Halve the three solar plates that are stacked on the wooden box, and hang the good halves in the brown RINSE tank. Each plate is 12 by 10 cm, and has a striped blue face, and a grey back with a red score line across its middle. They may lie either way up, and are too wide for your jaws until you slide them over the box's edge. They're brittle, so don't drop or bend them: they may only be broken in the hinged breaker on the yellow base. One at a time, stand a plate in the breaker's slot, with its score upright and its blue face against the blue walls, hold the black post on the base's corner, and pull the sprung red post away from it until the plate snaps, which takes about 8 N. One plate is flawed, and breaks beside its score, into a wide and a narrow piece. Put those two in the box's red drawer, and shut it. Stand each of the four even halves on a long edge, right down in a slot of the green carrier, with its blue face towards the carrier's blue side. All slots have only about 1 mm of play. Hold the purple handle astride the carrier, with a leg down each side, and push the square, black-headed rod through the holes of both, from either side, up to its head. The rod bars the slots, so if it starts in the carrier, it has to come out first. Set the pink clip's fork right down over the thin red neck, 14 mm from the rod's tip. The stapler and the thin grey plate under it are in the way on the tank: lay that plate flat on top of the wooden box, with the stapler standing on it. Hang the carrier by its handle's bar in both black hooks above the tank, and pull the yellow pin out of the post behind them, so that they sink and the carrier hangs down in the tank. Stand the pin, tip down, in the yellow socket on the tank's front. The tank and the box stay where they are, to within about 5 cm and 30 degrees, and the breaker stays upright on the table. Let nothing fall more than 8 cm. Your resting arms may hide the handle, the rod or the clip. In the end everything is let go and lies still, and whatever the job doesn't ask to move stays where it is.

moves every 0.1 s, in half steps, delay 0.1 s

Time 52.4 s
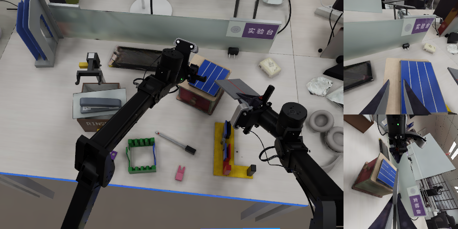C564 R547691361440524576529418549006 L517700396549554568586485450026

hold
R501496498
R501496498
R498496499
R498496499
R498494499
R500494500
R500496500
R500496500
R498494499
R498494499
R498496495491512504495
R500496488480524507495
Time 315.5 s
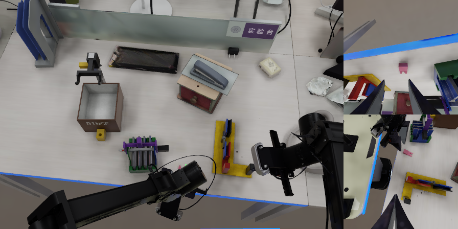C564 R554695303438578493492503600000 L506726306517592536405505532043

L477504517509494512500
L477504517508494511500
L476502519508494511500
L476502519508494511500
L476502519509494512500
L476508519509494512500
L477514522508494511500
L478516524509492509500
L479518525509492509500
L479518525509492512500
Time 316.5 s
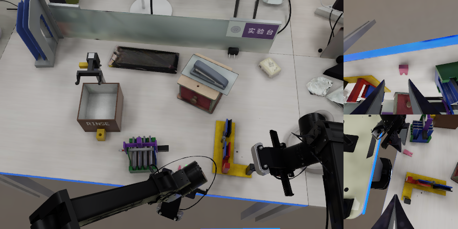C564 R554695303438578493492503600000 L506728306517592536405505532043

L478518527509492512500
L476512523508492511500
L477504522509492509500
L476504519509494509500
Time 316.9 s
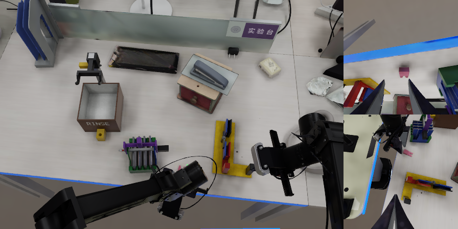C564 R554695303438578493492503600000 L507730307517592536405505531043

L476504519509494509500
L476502519508494511500
L476502519508494511500
L476502519509494512500
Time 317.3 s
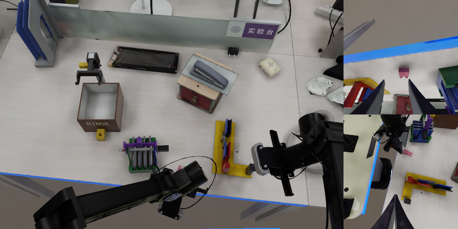C564 R554695303438578493492503600000 L507730307517592536405505531043

L474502518508494511500
L474502518508494511500
L477502517508494511500
L474502518508494511500
L474502518509494512500
L474502518508494511500
L470504522511492513505
L464506524512490516505
L460506528516490518506
L459506530515488519500
L465518531512490516500
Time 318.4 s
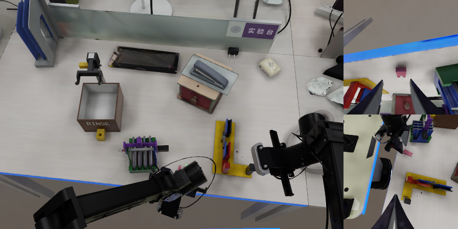C564 R554695303438578493492503600000 L505731308514591538405502530049

L471528532508492514500
L478534531509494512500
L481534531509494512500
L479522525509494509500
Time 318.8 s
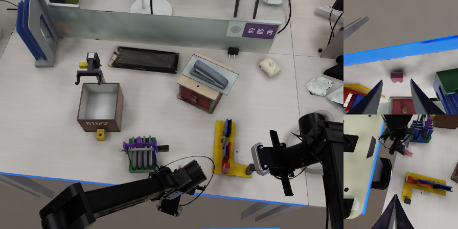C564 R554695303438578493492503600000 L504736310512591539404500528050

L474508522509494509500
L474502518508496511460
L474500518508496511460
L475500516508494511464
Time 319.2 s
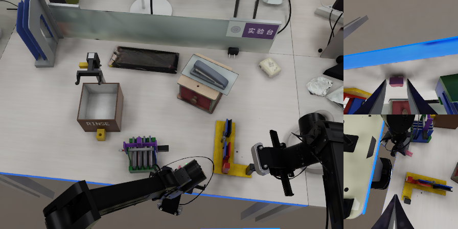C564 R554695303438578493492503600000 L505737311512591540404500528029

L474500518508494511480
L475500516508494511480
L475500516508494511480
L475468516508494511490
L475436516508494511490
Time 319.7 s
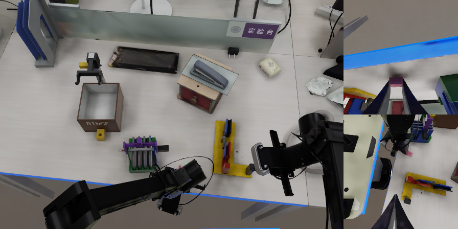C564 R554695303438578493492503600000 L504737311512591539404500528021

L456420501502488508490
L436424483494480506490
L414438462485472503490
L404444455480466498490
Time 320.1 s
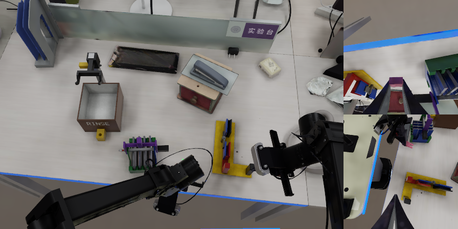C564 R554695303438578493492503600000 L500723308512592536403504523021

L401456464478464499490
L406466476478464499490
L433484493489476503490
L436490504489476503490
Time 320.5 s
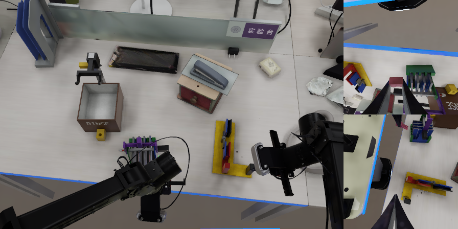C564 R554695303438578493492503600000 L488713300515596523401514504021

L429492514485470499490
L418488517480464496490
L421490516480466496490
L423494515478466495490
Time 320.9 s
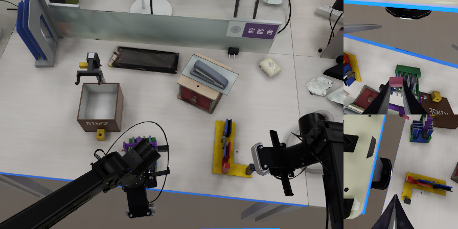C564 R554695303438578493492503600000 L478710301520597514403522485021

L423494513478468495490
L423494513476468494490
L424494511475470496490
L425492509475470496490
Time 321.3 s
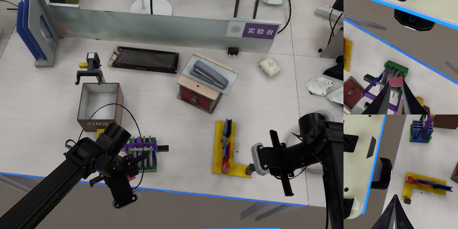C564 R554695303438578493492503600000 L467707304528596504412528462021

L425490507474470493490
L428494506474470493490
L431494506473472492490
L436496504473472492490
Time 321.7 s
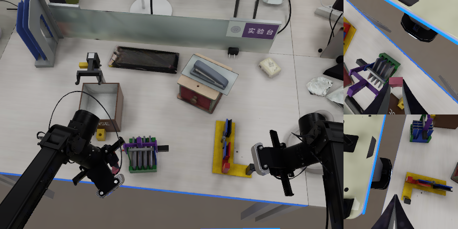C564 R554695303438578493492503600000 L457704307539592497425530441021

L443496505471472491490
L452500504472472489490
L460502506470472488490
L468504508471472486490
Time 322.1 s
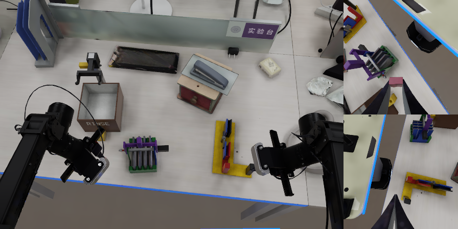C564 R554695303438578493492503600000 L449702311551586493441529425021

L476504510471470486490
L485508510471470486490
L493510512472470485490
L500512516471470482490
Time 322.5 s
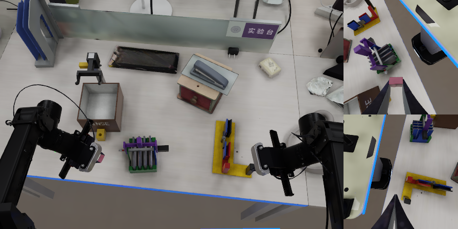C564 R554695303438578493492503600000 L447702314561579492457525413021

L506514519471468482490
L510518519471468482490
L511518522471468482490
L511518522473472483490
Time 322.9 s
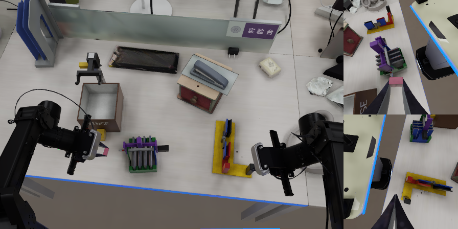C564 R554695303438578493492503600000 L451703320575566496480517404021

L508518518475474487490
L505516512478478490490
L498514504483486498490
L497514501485490499490
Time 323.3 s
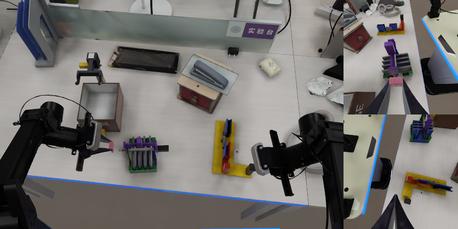C564 R554695303438578493492503600000 L454705324582557502495509401021

L499516502485490499490
L500518504484488496490
L499516506484486496490
L499516506484486496490
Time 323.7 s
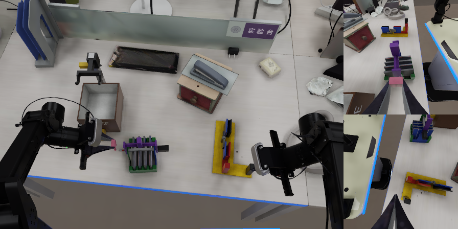C564 R554695303438578493492503600000 L455705326585553504501506400021

L496514503487490500490
L495514497489494503490
L492514493490496506490
L490514493490498506490
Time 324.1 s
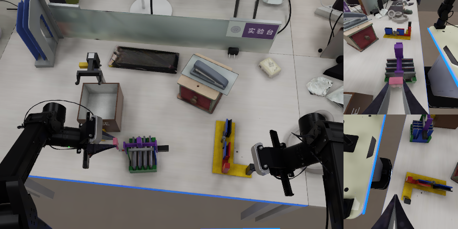C564 R554695303438578493492503600000 L457706328587549506506501400021

L490512493493498505490
L490512493493498505490
L490512493493498505490
L490512493492498507490
L490512493492498507490
L490512493492498507490
L490512493493498505490
L490512493493498505490
L491512495494500506490
L491512495494500506490
L491512495494500506490
L491512495494500506490
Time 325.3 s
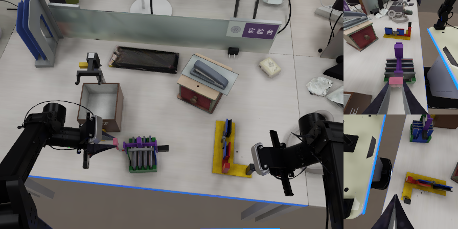C564 R554695303438578493492503600000 L457706327587549506507500400021

L491512495496500507490
L491512495496498507490
L491512495496498507490
L491512495496500507490
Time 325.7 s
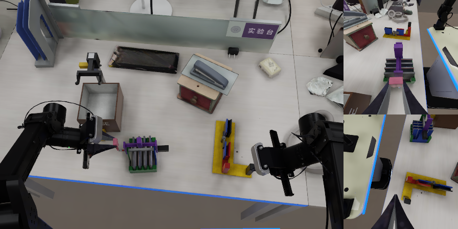C564 R554695303438578493492503600000 L457706327587549506507499400021

L491510495496500507490
L491510495496500507490
L491512495496500507490
L490512497496500507490
L497514496496500507490
L504514497499502506490
L504516497498502508490
L505514498498500508490
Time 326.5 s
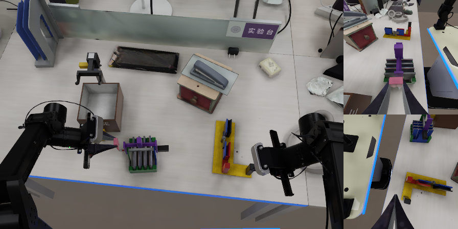C564 R554695303438578493492503600000 L458706327587549506506500400021

L505516498496500507490
L503516499498500508490
L496516498496500507490
L493518496496500507490
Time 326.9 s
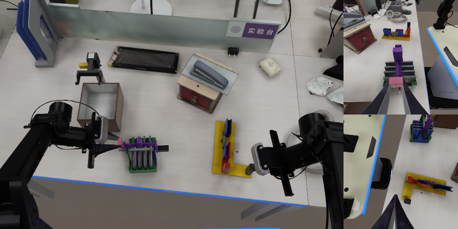C564 R554695303438578493492503600000 L460706328587549505504501400021

L491516495496498507490
L491516495496498507490
L490514497496498507490
L492512498496500507490
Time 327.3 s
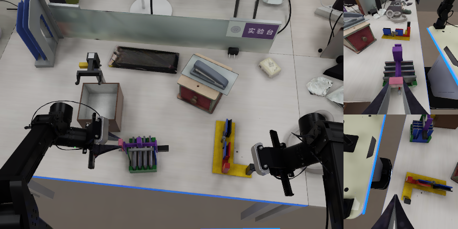C564 R554695303438578493492503600000 L460707327587549505504501400021

L492512498496500507490
L490512497496498507490
L491514495496498507490
L490514497496498507490
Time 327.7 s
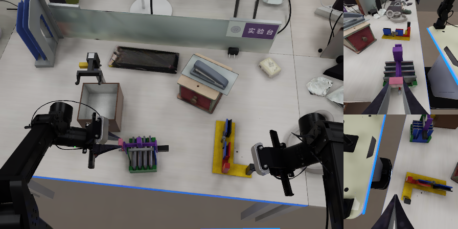C564 R554695303438578493492503600000 L460707328587549505504501400021

L490512497496498507490
L490512497496500507490
L492512498496500507490
L490512497496498507490
L490512497496498507490
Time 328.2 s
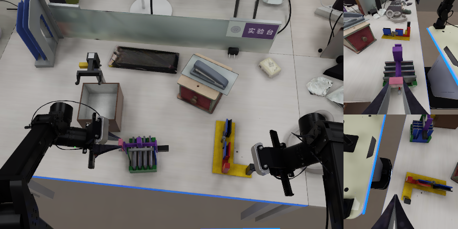C564 R554695303438578493492503600000 L460707328587549504504501400021

L490512497496498507490
L490512497496498507490
L490512497496498507490
L490512497496498507490
L491512495496498507490
L491512495496498507490
L494508499497500505490
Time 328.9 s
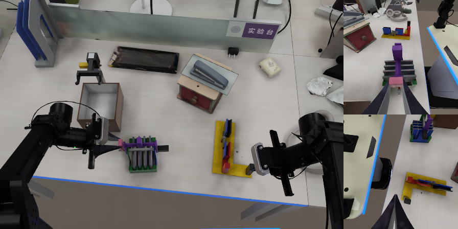C564 R554695303438578493492503600000 L460708327586550504505501400021

L494508499
L494508499
L494510499
L494508499
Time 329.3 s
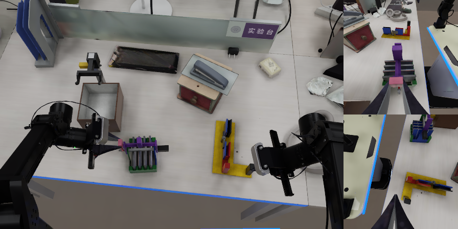C564 R554695303438578493492503600000 L460707327586550504505501400021

L494508499
L494508499
L494510499
L494510499
L494508499
L493510496
L492512493
L492514493
L493516496
L493514496
L494512499
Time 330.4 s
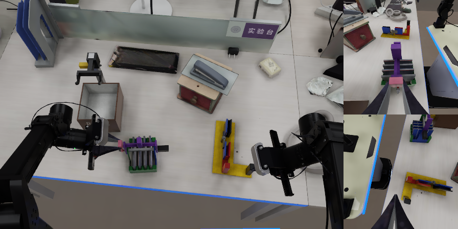C564 R554695303438578493492503600000 L460708327586550504505500400021

L494510499
L494510499
L494510499
L494510499
L494510499
L494510499
L495506497
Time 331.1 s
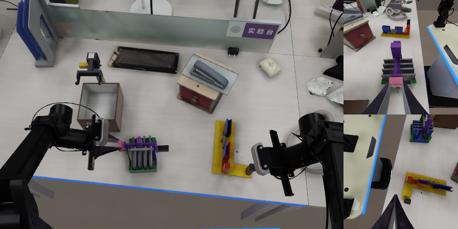C564 R554695303438578493492503600000 L460709327586551504505500400021

L497504496
hold
hold
hold
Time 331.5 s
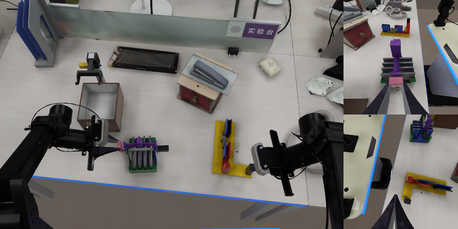C564 R554695303438578493492503600000 L459710327586552504505500400021

L500502500
L503502499
L504502500
L504502500
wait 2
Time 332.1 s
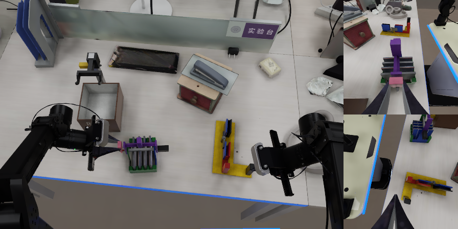C564 R554695303438578493492503600000 L459710327585552504505500400021

hold
hold
hold
hold
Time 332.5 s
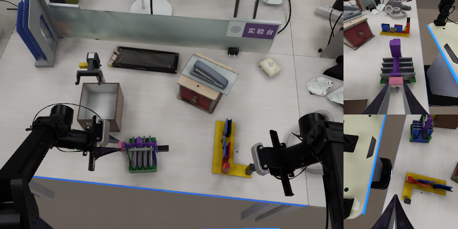C564 R554695303438578493492503600000 L460710326585552504505500400021

hold
L502498501
L504498500
hold
hold
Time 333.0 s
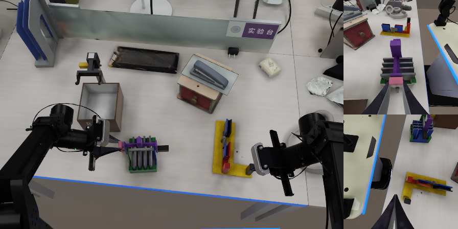C564 R554695303438578493492503600000 L460710327585552504505500400021

hold
hold
hold
hold
hold
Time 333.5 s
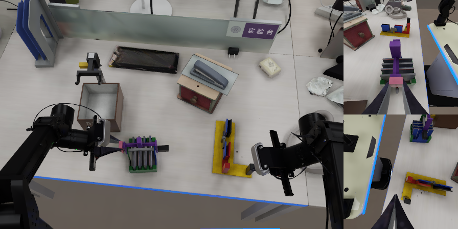C564 R554695303438578493492503600000 L460710326585552504505500400021

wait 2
L499508502
L499516502
L501518503
L501518503
L499516502
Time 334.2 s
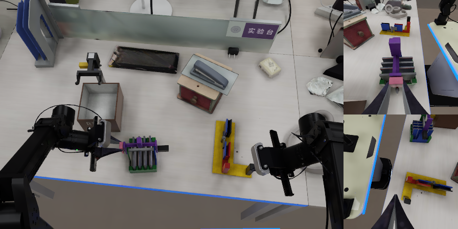C564 R554695303438578493492503600000 L460712327585552504505500400021

L500518500
L500516500
L499512502
L499506502
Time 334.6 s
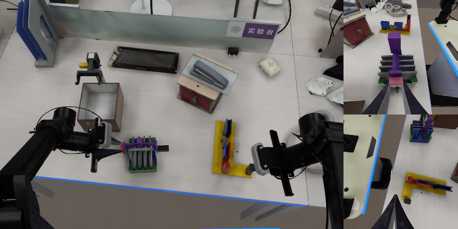C564 R554695303438578493492503600000 L460714327585552504505500400021

L500504500
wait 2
L497502501
L495502502
L491502500
L491502500
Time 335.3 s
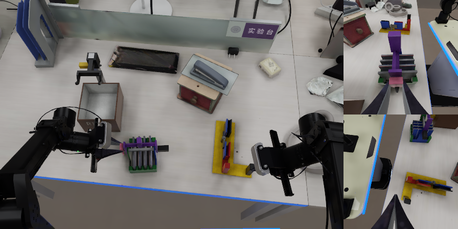C564 R554695303438578493492503600000 L460715327585552504505500400021

L494502499
L497502501
L497502501500500500514
L497502501500500500512
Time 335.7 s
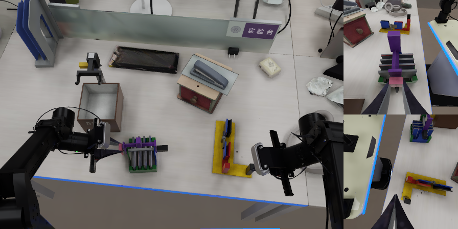C564 R554695303438578493492503600000 L459715326585552504505500400022

L497502501500500500509
hold
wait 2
L477478497497498501500
L454454493
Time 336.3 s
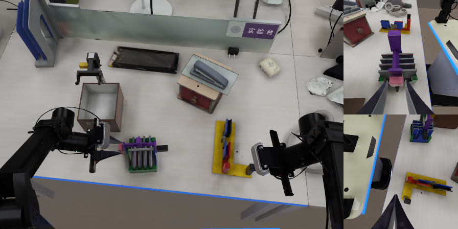C564 R554695303438578493492503600000 L458714327585552504505500400032

L458434473497490501500
L477428451496484503500
L501448464495472504500
L515476485490464506500
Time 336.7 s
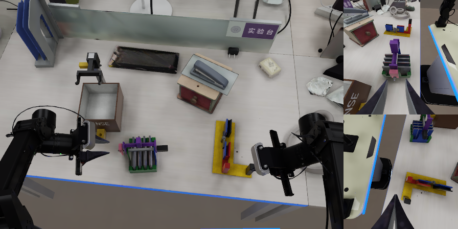C564 R554695303438578493492503600000 L452703322584553512514500401032

L519492503490458506500
L519492508488456505500
L518490510488454505500
L517490511490454506500
